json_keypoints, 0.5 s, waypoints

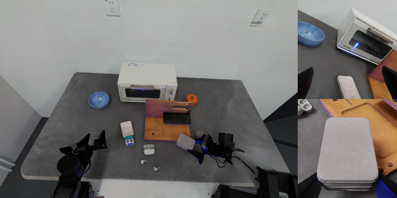R 245 -202 42, 39 70 -59, 86 -50 -2, 59. L 227 276 186, 98 -14 -16, -4 -87 50, 88. Camera -70 46 812, 64 -1 -77, 2 -100 3
{"right": {"points": [197.7, -286.1, 113.0, 210.5, -181.6, 43.1, 279.2, -221.4, 41.3]}, "left": {"points": [110.3, 292.7, 205.8, 225.0, 228.8, 213.1, 229.9, 322.3, 159.7]}}

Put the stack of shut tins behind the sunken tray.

{"right": {"points": [201.8, -278.0, 108.3, 237.4, -184.6, 39.1, 270.1, -204.8, 39.4]}, "left": {"points": [110.3, 292.6, 206.0, 225.0, 228.7, 213.2, 229.9, 322.2, 159.8]}}
